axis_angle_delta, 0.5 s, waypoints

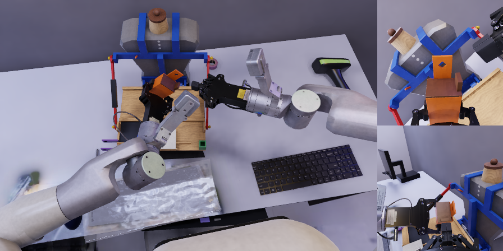R 457 -64 286, 53 84 -12, 84 -54 -7, 0. L 503 27 227, 92 -27 -28, -39 -68 -62, 46. Camera 124 29 848, 38 -9 -92, -22 -98 0

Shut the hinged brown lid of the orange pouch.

right position: 0.0 0.1 0.1; rotation: 0.79 -0.21 0.58 0.1
left position: 3.9 4.8 -2.4; rotation: -0.81 0.41 0.43 32.8; gripper: 0.0
